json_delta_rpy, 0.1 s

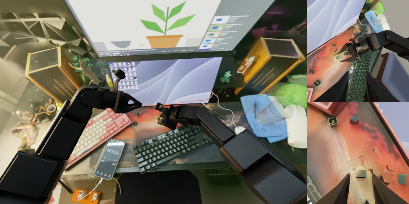R 493 -11 20, 22 59 -77, 94 -35 0, 36. L 473 86 215, 14 -82 -55, -62 -51 60, 28. Base. Camera 218 24 655, 51 0 -86, -1 -100 -1

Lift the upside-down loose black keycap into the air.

{"right": {"position": {"x": 0.0, "y": 0.3, "z": -0.7}, "grip": 0.38}, "left": {"grip": 0.30}}
